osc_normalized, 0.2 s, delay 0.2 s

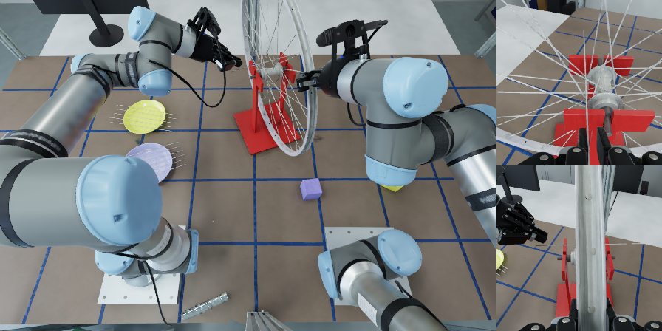R 358 -116 491, 72 26 -64, 35 -94 0, 24. L 545 63 369, 28 -73 -62, -93 -36 1, 13. Camera -114 24 942, 46 0 -89, 0 -100 0

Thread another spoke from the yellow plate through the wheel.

[0.000, 0.000, 0.000, 0.000, 0.000, 0.000, 1.00, 0.002, -0.001, -0.003, 0.000, 0.000, 0.000, 0.70]
